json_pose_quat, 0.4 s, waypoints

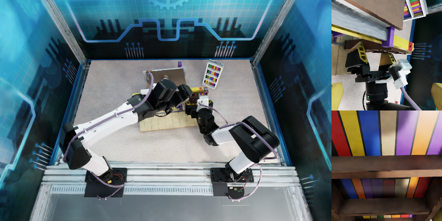R 356 -154 111, 96 11 -25, 11 -99 -1, 84. L 284 -59 260, 54 -58 -61, 17 -63 76, 92. Camera -152 -7 942, 48 2 -88, 0 -100 -2
{"right": {"position": [0.356, -0.154, 0.111], "rotation": [0.038, -0.790, -0.043, -0.611], "gripper": 0.084}, "left": {"position": [0.284, -0.059, 0.260], "rotation": [0.383, 0.874, 0.198, 0.224], "gripper": 0.092}}

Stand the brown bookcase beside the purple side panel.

{"right": {"position": [0.356, -0.148, 0.112], "rotation": [0.031, -0.792, -0.041, -0.608], "gripper": 0.043}, "left": {"position": [0.284, -0.059, 0.261], "rotation": [0.384, 0.874, 0.198, 0.225], "gripper": 0.093}}
